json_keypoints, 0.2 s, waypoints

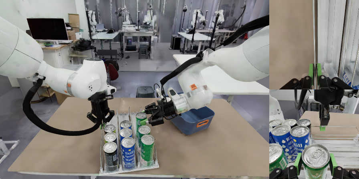R 412 0 129, -16 93 -34, 99 17 0, 53. L 409 192 80, 0 0 -100, 17 -99 0, 4. Camera -152 17 590, 88 2 -47, 3 -100 0
{"right": {"points": [431.1, -111.1, 170.0, 375.9, -6.2, 129.0, 448.2, 6.1, 128.7]}, "left": {"points": [408.9, 192.6, 200.3, 411.0, 180.4, 80.3, 406.9, 204.3, 80.3]}}

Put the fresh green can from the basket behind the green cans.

{"right": {"points": [418.0, -112.3, 183.7, 350.4, -9.2, 142.1, 449.9, 6.8, 142.0]}, "left": {"points": [408.2, 193.2, 198.1, 409.6, 183.4, 78.1, 406.2, 203.2, 78.1]}}
